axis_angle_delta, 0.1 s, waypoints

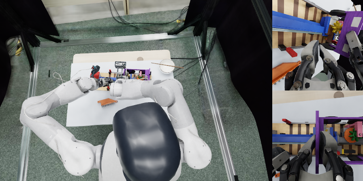R 516 68 147, 72 -8 -69, -11 -99 0, 6. L 486 153 118, 39 -63 -67, 12 -69 72, 0. Camera 9 16 1235, 33 -2 -94, -5 -100 0

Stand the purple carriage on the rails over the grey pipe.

right position: -0.1 0.1 -0.3; rotation: 0.92 0.36 0.17 0.5; gripper: 0.0
left position: -0.1 0.0 0.0; rotation: 0.07 0.20 -0.98 0.3
